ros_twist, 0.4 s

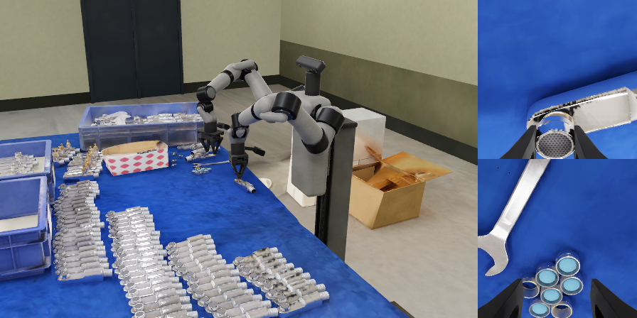R 340 -230 85, 0 0 -100, -53 85 0, 41. L 282 -34 38, -1 10 -99, 14 99 10, 22. Camera 910 1703 780, -32 -88 -34, -94 34 0

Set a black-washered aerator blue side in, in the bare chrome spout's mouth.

right_twist: {linear: {x: 0.000, y: 0.000, z: 0.000}, angular: {x: 0.00, y: 0.00, z: 0.00}}
right_gripper: {position: 0.042}
left_twist: {linear: {x: 0.002, y: 0.001, z: -0.010}, angular: {x: 0.00, y: -0.01, z: 0.00}}
left_gripper: {position: 0.011}
